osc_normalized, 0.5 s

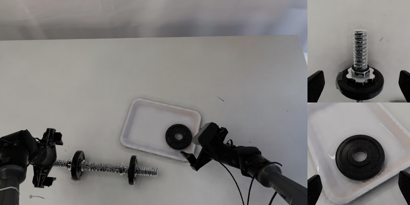R 357 -89 71, 49 55 -68, 74 -67 -1, 99. L 294 346 122, 13 -2 -99, 98 -12 13, 98. Camera 68 32 953, 45 1 -89, -2 -100 -2

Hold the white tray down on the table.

[0.149, 0.146, -0.091, 0.000, 0.000, 0.000, -1.00, 0.000, 0.000, 0.000, 0.000, 0.000, 0.000, -1.00]
